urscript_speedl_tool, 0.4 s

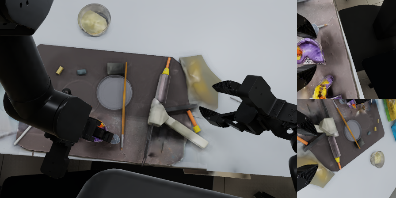R 157 754 139, -57 74 36, 54 1 84, 59. L -146 871 63, 14 99 -6, -92 15 35, 56. Camera 920, 0 98 18, 100 0 0

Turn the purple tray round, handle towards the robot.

speedl(in_tool([0.000, 0.000, 0.000, 0.00, 0.00, 0.00]), a=5) # right
rq_move(110) # right
speedl(in_tool([-0.004, 0.004, 0.007, -0.01, 0.21, 1.52]), a=5) # left
rq_move(157) # left
